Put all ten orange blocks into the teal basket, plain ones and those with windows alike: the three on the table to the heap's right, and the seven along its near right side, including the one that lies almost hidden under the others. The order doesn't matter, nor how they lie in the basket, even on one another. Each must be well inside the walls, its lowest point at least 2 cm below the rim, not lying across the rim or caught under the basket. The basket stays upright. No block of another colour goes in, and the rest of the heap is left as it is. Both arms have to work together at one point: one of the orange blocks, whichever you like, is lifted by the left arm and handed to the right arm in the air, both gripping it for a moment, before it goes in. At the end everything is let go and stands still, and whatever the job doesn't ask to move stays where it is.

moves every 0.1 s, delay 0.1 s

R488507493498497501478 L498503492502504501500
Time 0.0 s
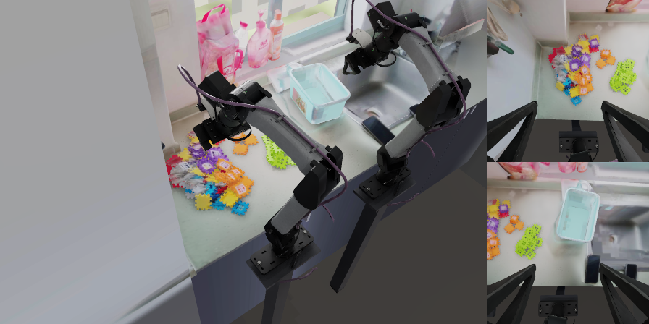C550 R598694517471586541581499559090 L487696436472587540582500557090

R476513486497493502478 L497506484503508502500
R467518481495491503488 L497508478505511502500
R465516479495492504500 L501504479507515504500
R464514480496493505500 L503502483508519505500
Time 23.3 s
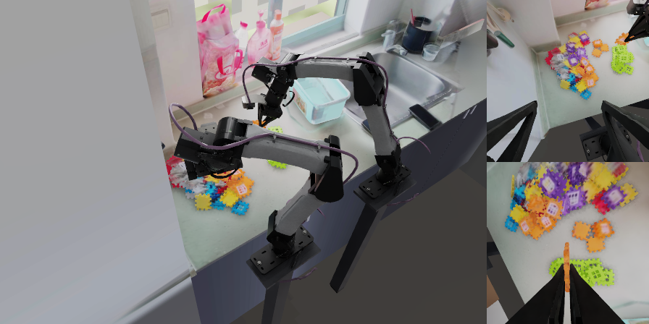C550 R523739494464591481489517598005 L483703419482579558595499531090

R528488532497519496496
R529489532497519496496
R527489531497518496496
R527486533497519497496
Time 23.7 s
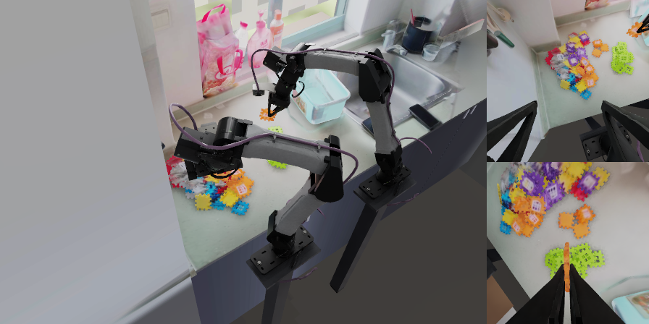C550 R531736505464592484508520598005 L483703419482579558595499531090

R526483534498519498496
R524482532499518499496
R525481533499518499496
R526481534498519499496
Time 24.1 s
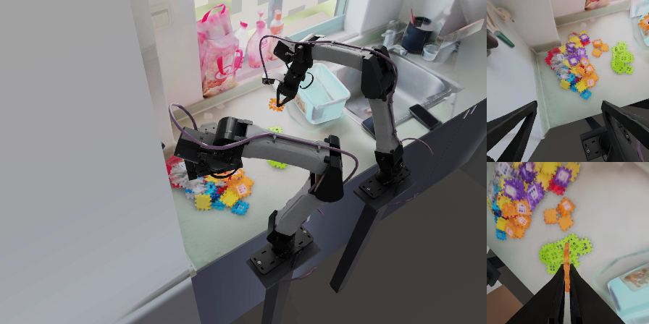C550 R539733515464593488525522594005 L483703419482579558595499531090

R524482533498518499496
R526484534498519498496
R526487533497519497496
R525491531496518497496
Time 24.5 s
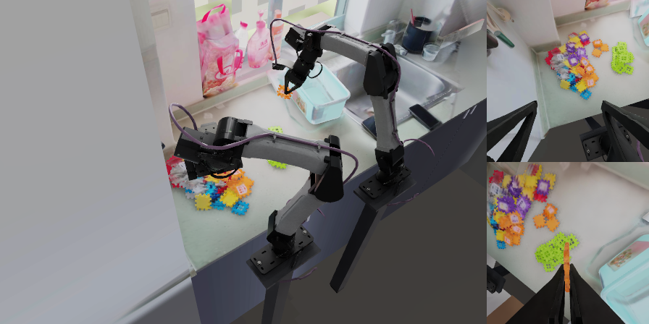C550 R546726525462592494541523588005 L483703419482579558595499531090

R527496533495518497496
R528503534493519496496
R527506534493518496496
R528506535493518496496
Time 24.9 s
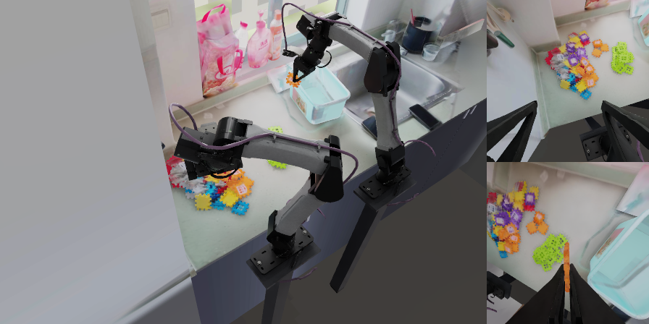C550 R554721536462592499556524579005 L483703419482579558595499531090

R529506535494518496496
R529507536494518496496
R531510536494518496496
R531513536493518497496
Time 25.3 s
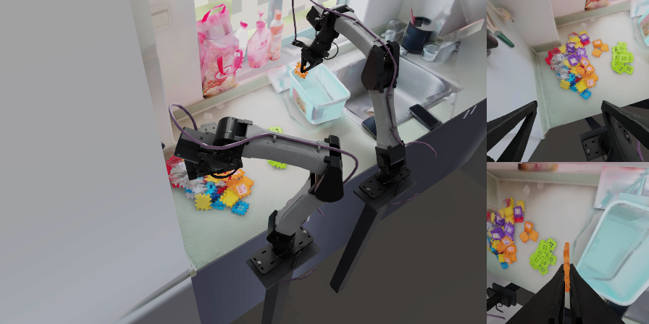C550 R562720547462593503569526568005 L483703419482579558595499531090

R531516536493518497496
R522515524494513497496
R520525520494511497496
R519533518494511497496
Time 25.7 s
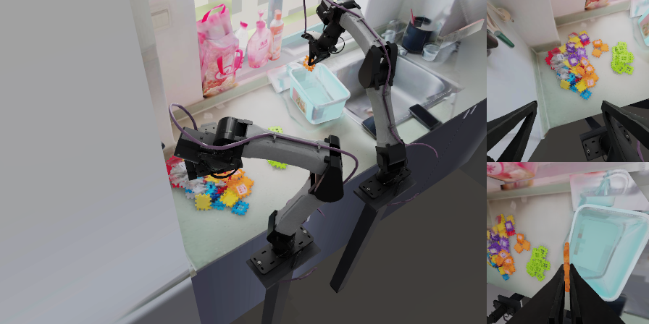C550 R570721558464593507579527556005 L483703419482579558595499531090

R520540523494512498496
R517551522495511498496
R512557520497508498496
R506560514498506499496
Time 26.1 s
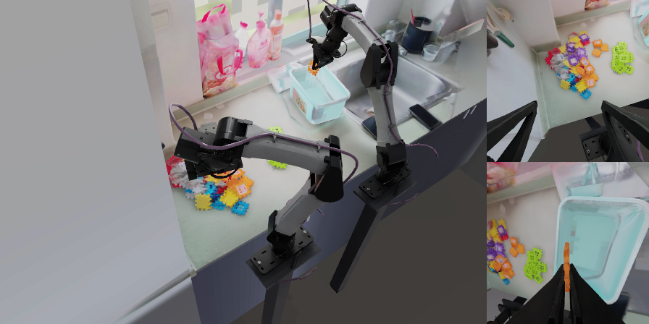C550 R576730561466594503584528547005 L483703419482579558595499531090

R501537514502504500496
R499531515505503501496
R499531516506503501496
R501538512504503501496
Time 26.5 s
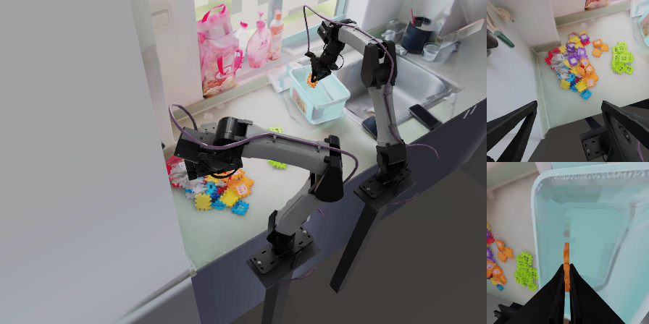C550 R576745562467594501585529544005 L483703419482579558595499531090

R501528511504503501496
R501523513505502501496
R501521512505502501496
R502523509503502500496
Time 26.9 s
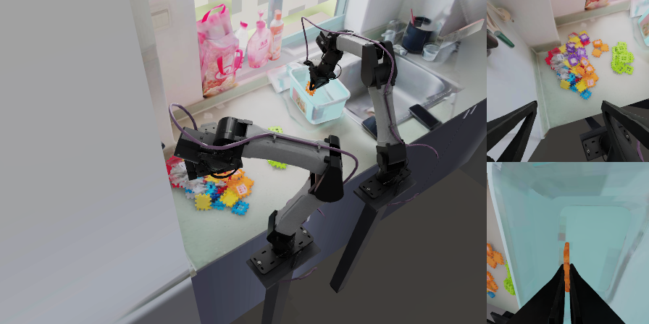C550 R576754562467594502585529544005 L483703419482579558595499531090

R503522508
R502519508
R503520507
R504521505
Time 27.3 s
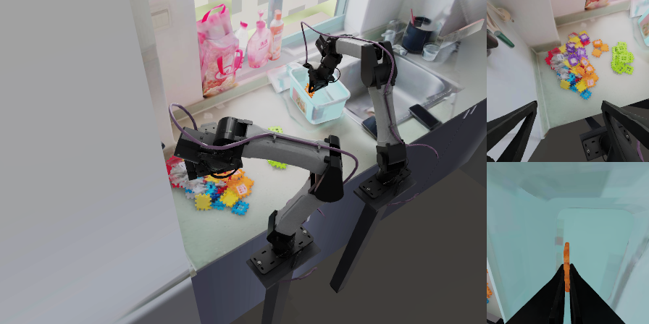C550 R576758563466594505585528545005 L483703419482579558595499531090

R504522504
R505524503
R505525502498502499496
R505523502498502499496
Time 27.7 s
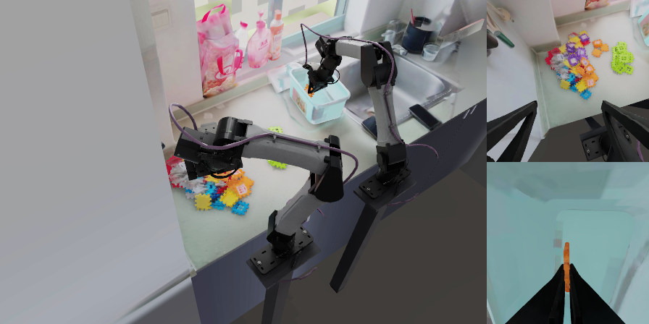C550 R575760564465594506584528546005 L483703419482579558595499531090

R505521502498502499496
R505519502498502498496
R505518501497502498496
R505518501497502498496
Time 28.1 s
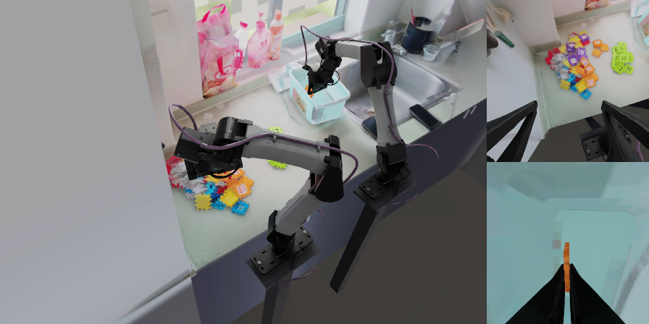C550 R575761564465594506584528546005 L483703419482579558595499531090

R505517501497502498496
R505514501498502499496
R504507502
R502501502
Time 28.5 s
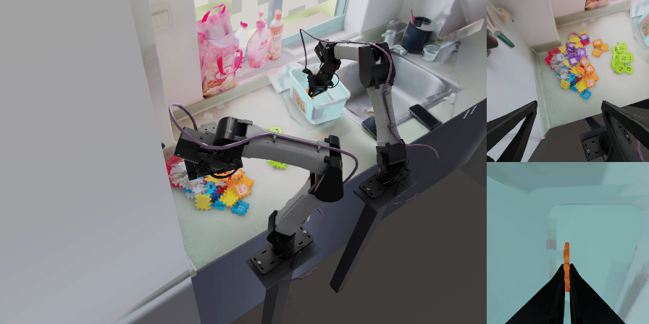C550 R576765564467594504585528544005 L483703419482579558595499531090

hold
hold
hold
hold
hold
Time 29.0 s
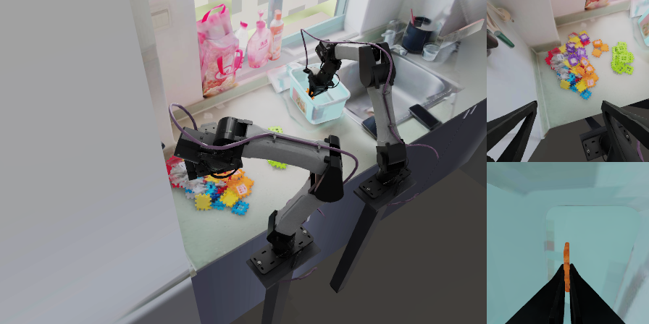C550 R577765565467594505586528543005 L483703419482579558595499531090

hold
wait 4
R499499499500500500540 L502511510497505498474
R499499499500500500540 L503522520493509495474
R499499500500500500540 L502524520493509495486
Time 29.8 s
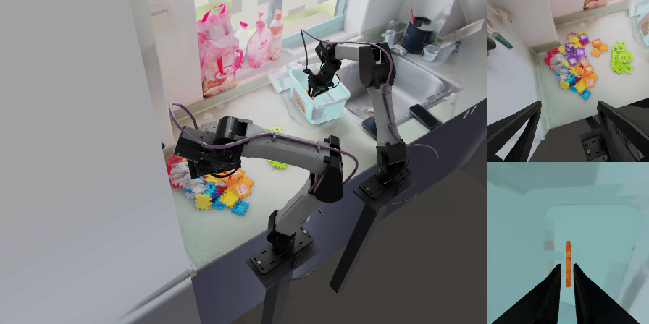C550 R577766564467594505586528543030 L484703420484580558596499527071

R499483500500500500517 L499527517491507494500
R499468501500500500510 L498526514489505496500
R499456502 L499526516488506496500
R499446503 L500527517487506496500
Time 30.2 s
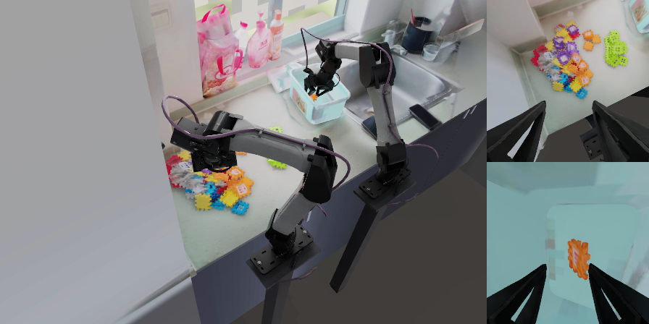C550 R577763565467594504586528543059 L486710428496585552599495515065

R500442499 L498528515486505497500
R500441497 L498526514486505498500
R498439491 L497525515485504499500
R497440485 L497524515485504500500
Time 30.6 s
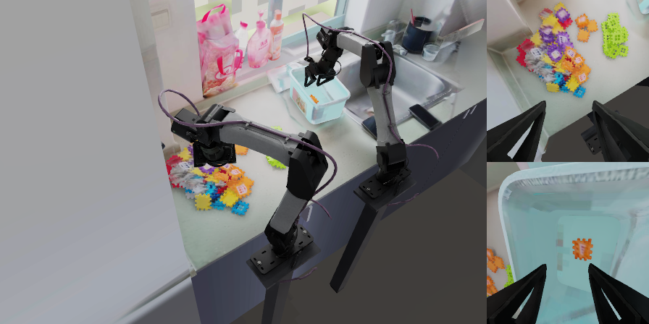C550 R576750567467594505586528543059 L487719435506591541599491506065

R497443481500500501500 L496521515485504501500
R491451471499499503500 L495520515485504502500
R486460461498499505500 L494520516485503503500
R484468457498499506500 L495520515485503503500
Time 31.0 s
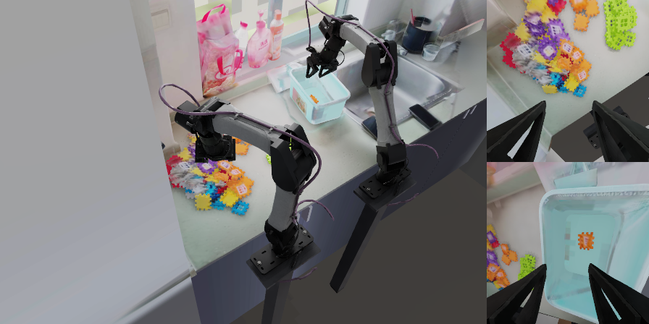C550 R576738562466594505586529543059 L488726441510596527599490500065

R480475455497500508500 L496521515485503504500
R478479458497500510500 L495521515484503505500
R477482461498501511500 L495521514485503506500
R476481462498501512500 L495522515485503507500
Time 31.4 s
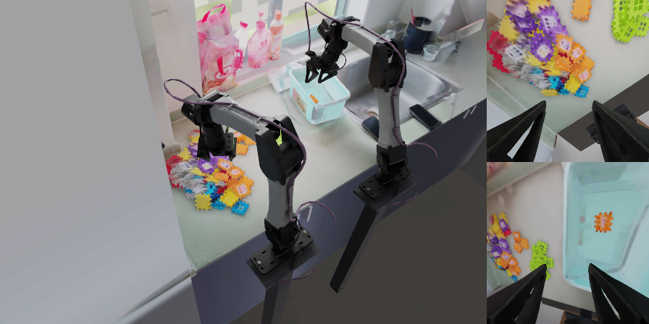C550 R572734547463593498585534541059 L488733448510599512599491494065

R475478462498501513500 L495523515484503507500
R475476463498501513500 L495522516485503508500
R475474462497501514500 L495525517485503509500
R475474461496501513500 L495528516485503509500
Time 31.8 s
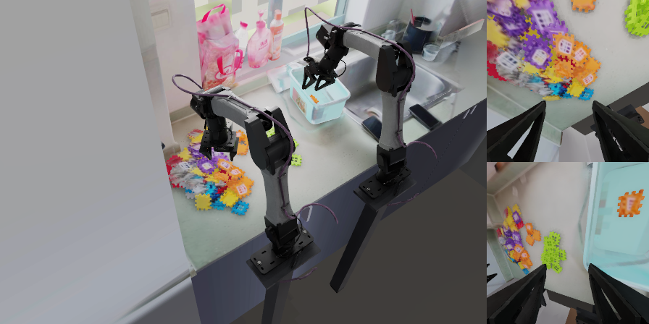C550 R567731534457590494582542538059 L489740455506600498599494488065

R476474462496500513500 L495528517485503510500
R476474461495499513500 L494533514487503510500
R476474460494499512500 L494537509488502510500
R477474460493499512500 L493538506490501509500
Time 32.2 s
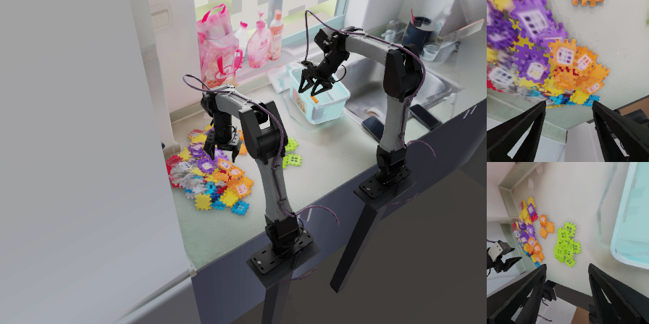C550 R562727522449586489579551535059 L490750461499599485599498483065

R477474458493498511500 L493528501492500507500
R478474457492497511500 L494517497494499505500
R479475458493496510500 L495507494496499504500
R480475458492495510500 L496504493496499503500
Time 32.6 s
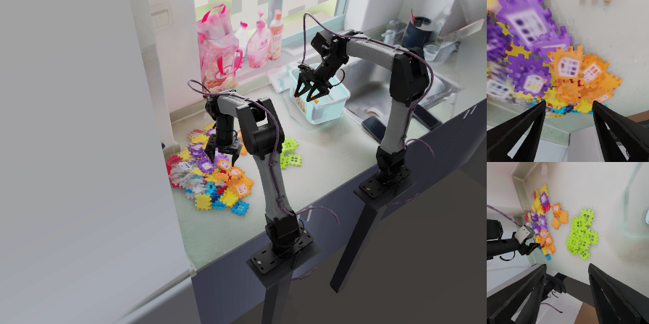C550 R556722510444581482574559532059 L489758464494598481598502482065

R481476457492494509500 L498504493496499502500
R482477459493494508500 L498504492496499502500
R487481469494495507500 L499504492496499501500
R490482473496495506500 L500503494497500500500
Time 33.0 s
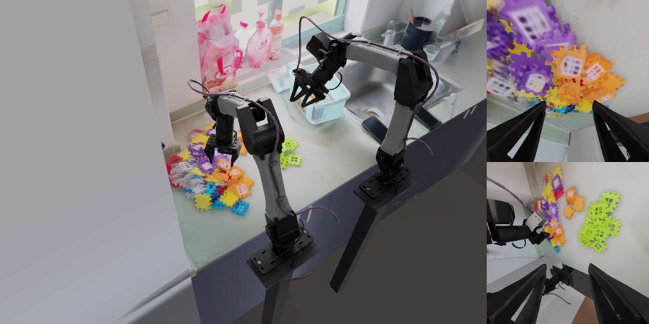C550 R551718498441576474569565532059 L488758463492598480598504482065

R492484476496495505500 L500502497
R492484475497494504500 L501502497
R493484476497494504500 L501501497
R494484480498495504500 L501501498
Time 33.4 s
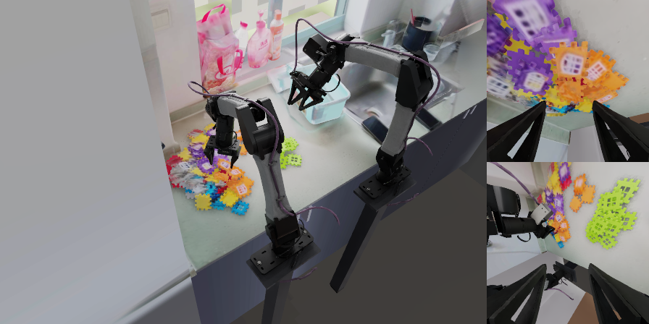C550 R549716492441575469567566533059 L488758463492597478598504482065

R494483483499496504500
R495482485499496505500
R495482485500496505500
R495481486500496505500
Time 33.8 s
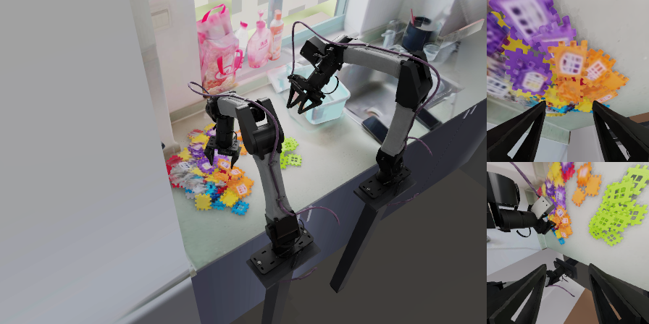C550 R548716489443574465567567533059 L488759462492597478598504482065

R494481487500496505500
R495481490500497505500
R496482493500498506500
R497484494500498505500
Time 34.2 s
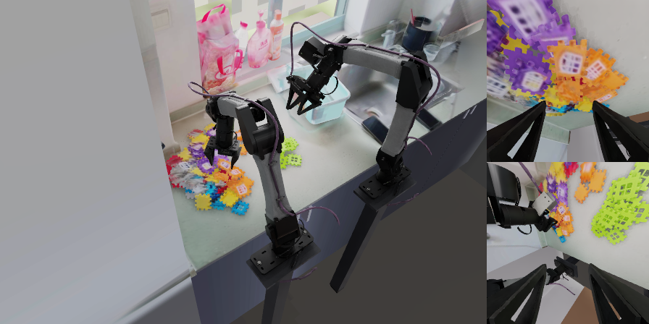C550 R547715486444574464566567534059 L488759462492597478598504482065

R497484494501498505500
R497484495501498505500
R497484495501498505500
R498486496501499505500
R498490496500499504500
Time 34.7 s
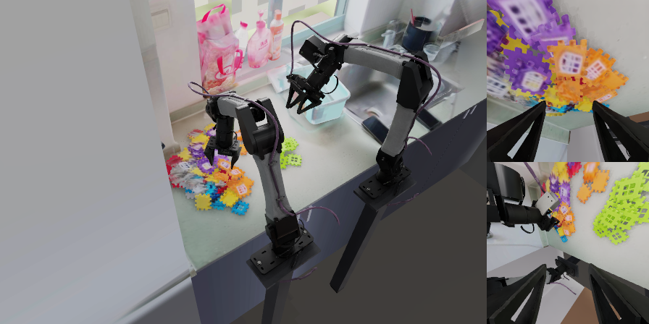C550 R547713486442573464564568535059 L488759462492597478598504482065

R499495498
hold
hold
R499502501
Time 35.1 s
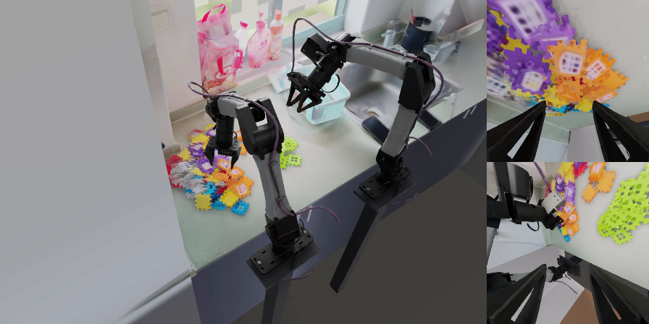C550 R546710485440571463562570535059 L488759462492597478598504482065

R499502501
R499502501
R500502501
R499502501
R499502501
R499502501
R500502501
R500502501 L499507496500500500504
R500502501 L497513493501501500500
R500502501 L497517492
R500502501 L494514495503501501500
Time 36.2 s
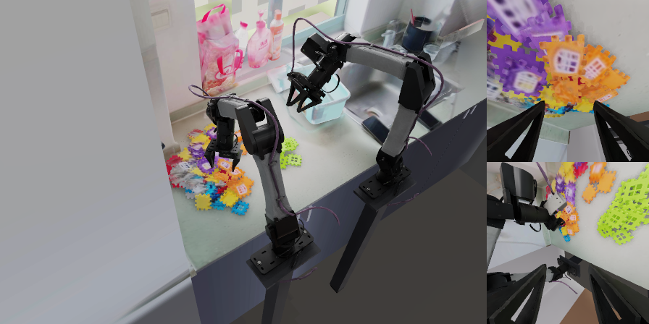C550 R546710485440571463562570535059 L489761460493597475598502481068

R500502501 L492509500505501502500
L492507502505501503500
L493505503505501503500
L493503503505501503500
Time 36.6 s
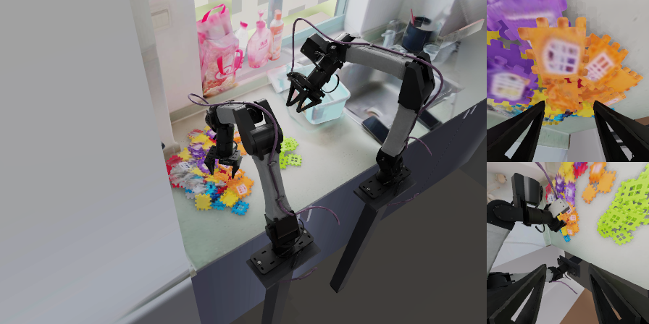C550 R546711485440571463562570535059 L489766457494597475598501480068

L493503502505501502500
L492502502505501502500
L493499503505500502500
L493498503504500503500
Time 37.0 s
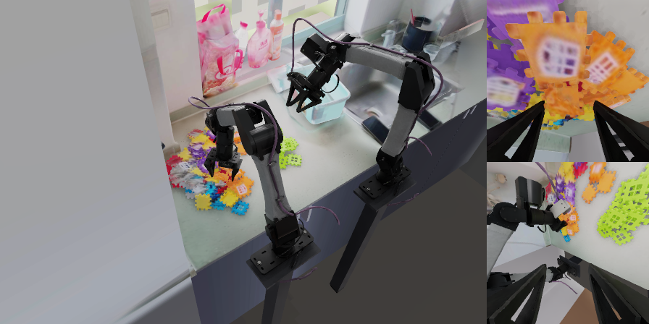C550 R546711485440571463562570535059 L488768457494597476598501478068

L493498503504499503500
L493498503504499502500
L493498503504499502500
L493498503504499502500
L494498503504499502500
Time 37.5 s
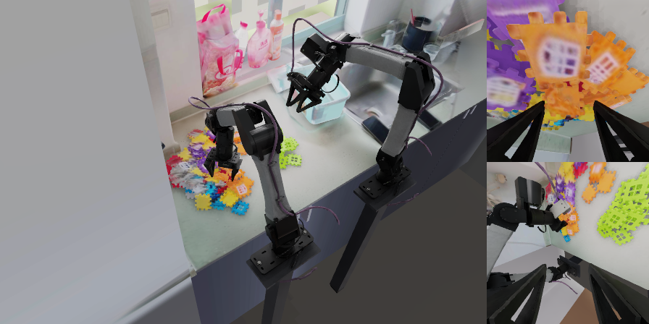C550 R546711485440571463562570535059 L488768457493597477598501478068

L495498502503499502500
L497498502
L498498501
L498497501
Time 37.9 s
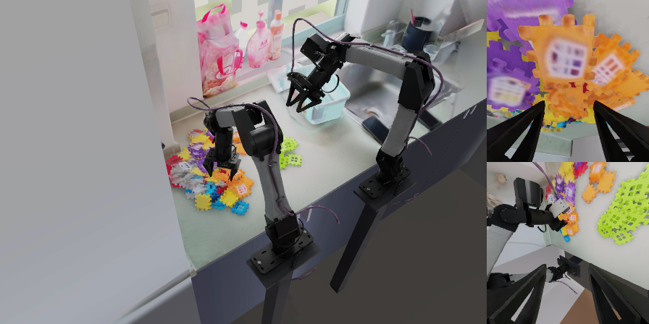C550 R546711485440571463562570535059 L487768457493598479598503479068

L500497500
L500497500
L500497500
L500497500
L501498500
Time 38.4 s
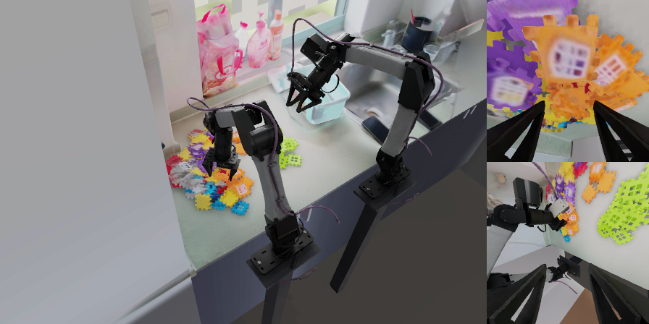C550 R546711485440571463562570535059 L486768457492598480598504479068

L501498500
L501498500
hold
hold
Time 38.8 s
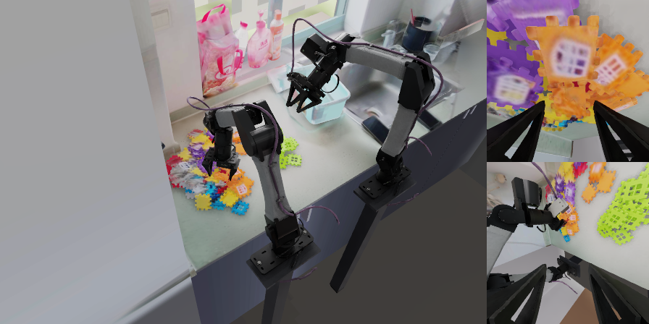C550 R546711485440571463562570535059 L486768457492598480598504479068

hold
L501500499499501500460
L501500500499501500460
L501500500500500500460
L500500500500500500460
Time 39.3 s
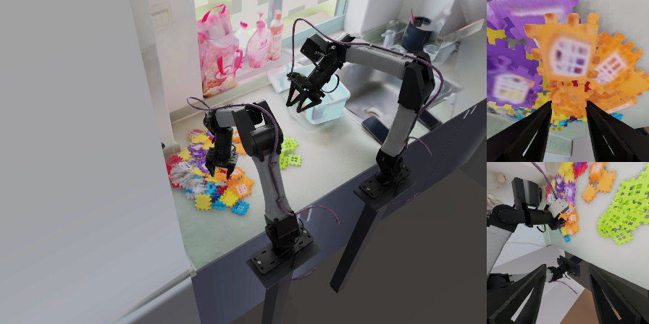C550 R546711485440571463562570535059 L486768457492598479598504479047

L500500500500500500460
L500500501500500500460
hold
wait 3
R499501499500500500484 L501486504501497500490
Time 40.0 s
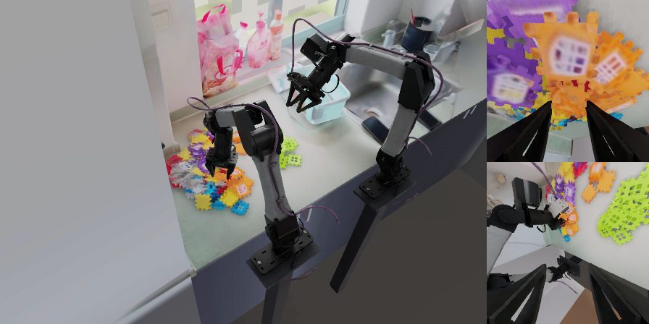C550 R546711485440571463562570535059 L486768457492597479598504479047

R498502499500500500484 L503472506502493500490
R497503499500500500491 L505468508505486499490
R496503498 L509470507507481499490
R495504498 L514478505506477497490
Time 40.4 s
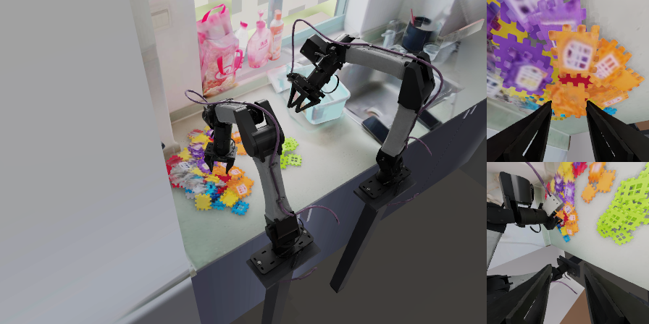C550 R546712485440571463562570535044 L486761459491598481599506486047

R495504497 L516484504506475496490
R495504497 L517486507507474495490
R495503498 L517486508507473495490
R495503498 L517486510508473495490
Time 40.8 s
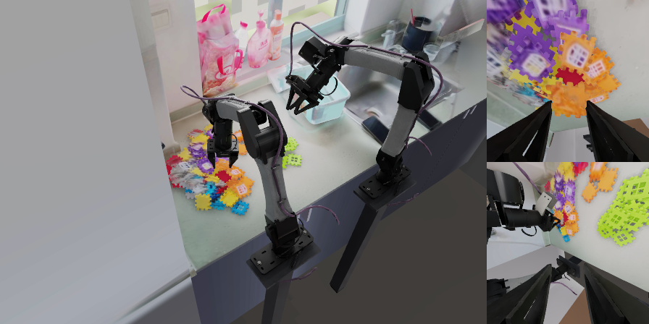C550 R545713484441571462562570535044 L489756459497599485599505509047

R495503499 L517486510508473495490
R495504498 L518488510507473494490
R495504498 L519488510507473494490
R494504498 L519490510506473494490
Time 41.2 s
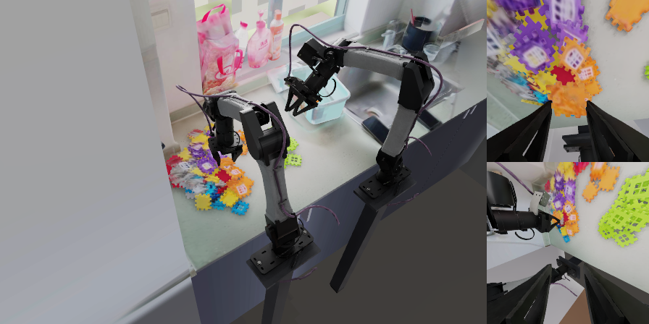C550 R544714483441571462561570536044 L492752461502600491594501535047

R494504498 L519490511506473493490
R495504499 L519491510505473493490
R495504499 L518492509505473492490
R495503499 L519493509505473492490
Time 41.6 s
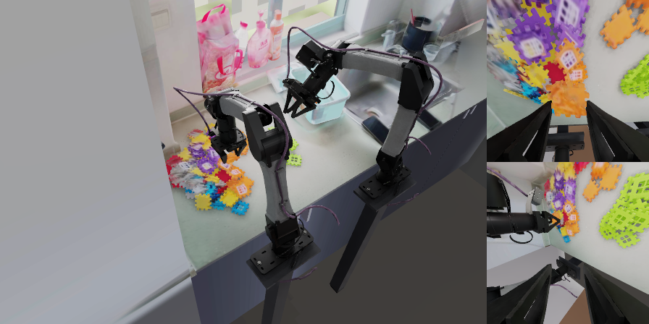C550 R543716483441571462561570536044 L496749463508600497582495557047

R495504498 L519493508504473491490
R495504498 L520494508503473491490
R495504498 L519496508503474490490
R494503499 L520496508502474489490
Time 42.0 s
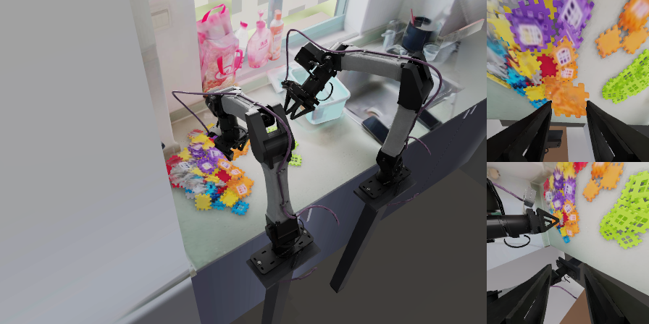C550 R542717482441571462562570535044 L500746464514599504564488576047

R494503499 L520496508502474489490
R494504499 L519495509502474489490
R495504499 L520495509502474489490
R495504499 L519495510502474489490
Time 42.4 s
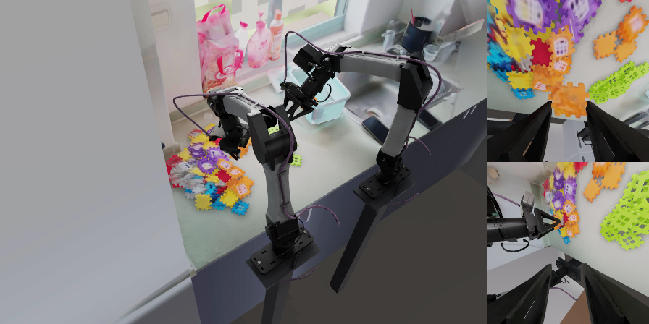C550 R541718481441571462562570536044 L505745465520598508542483589047

R495504499 L519495510502474488490
R495504498 L519494511501474488490
R494504498 L519494511501475487490
R494504498 L519494511500475487490
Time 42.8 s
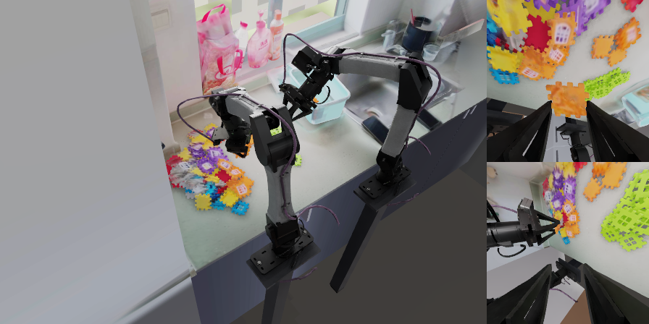C550 R540719481441571462562570535044 L509743467526595514517481597047

R494503499 L520494510500475486490
R495504499 L520494511499476486490
R495504499 L521493511499476485490
R494504499 L522492512498476485490
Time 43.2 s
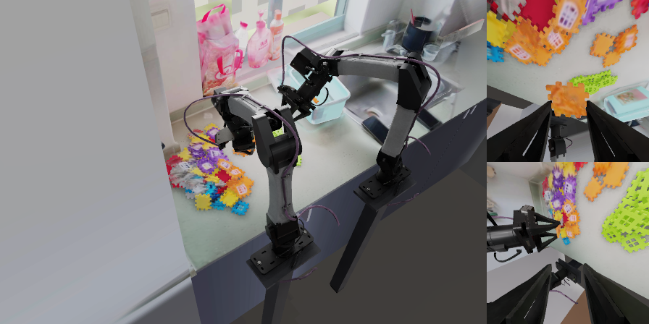C550 R539721480441571462562570535044 L513740469532593520492482598047

R494503499 L523492511497477484490
R494503499 L524491511497477483490
R495504498 L525491511496477483490
R495504498 L527490511495478482490
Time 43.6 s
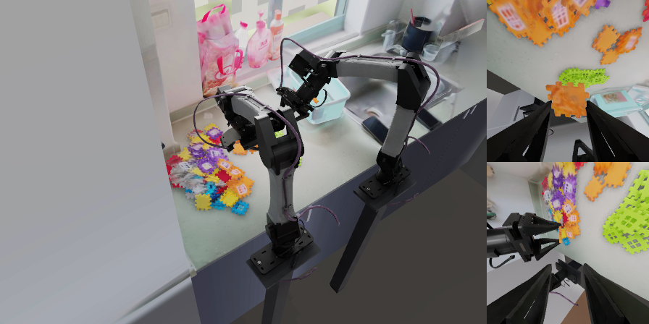C550 R538722480441571462562570536044 L519738471538589525468488594047

R494504498 L529488513494479481490
R487511496 L523491510496485485490
R483516493 L515494508498490489490
R481519491 L508496506501495493490
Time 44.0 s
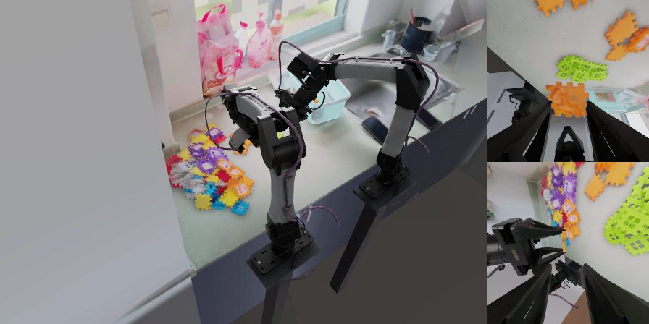C550 R536724478441571462562570536044 L525735473545585527451499587047

R485512496 L505497506502497496490
R485507499502503501500 L505497505502499497490
R486506500502503502500 L505498504502499497490
R487508498 L504499503502500497490
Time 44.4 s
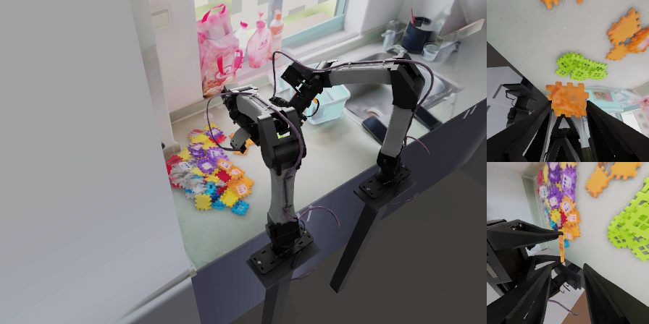C550 R533729476442572462562570536044 L526735474546584528448500585047

R489508497 L504500502
R489506499 L503500501
R489504499
R490505499
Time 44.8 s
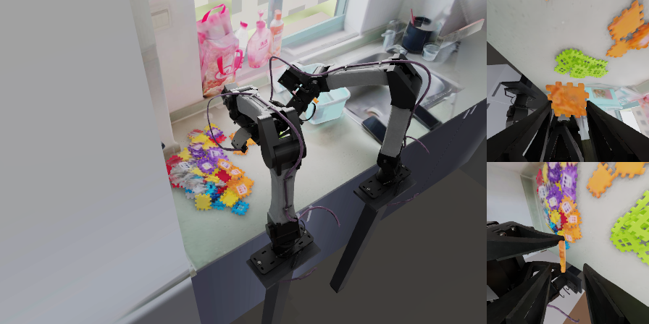C550 R530732474441572462562570536044 L527734475548582530448500585047

R491506498
R493504499
R494502500
R495500500
